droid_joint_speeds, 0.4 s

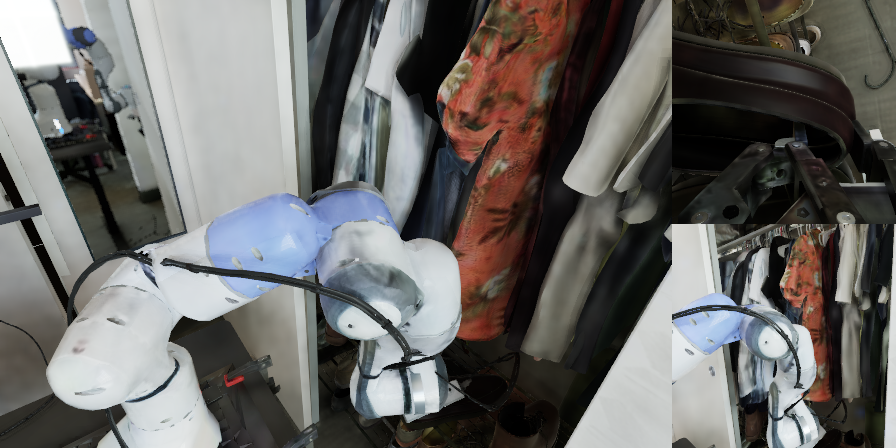R joints -37 57 11 -116 -89 179 -19, 501 -100 -171, 18 6 -98, -95 27 -16, 32. Camera 8 -481 737, 48 69 -54, 82 -57 0

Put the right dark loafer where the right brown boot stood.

[-0.20, -0.31, 0.22, -0.32, 0.44, -0.15, -0.45, 1.00]
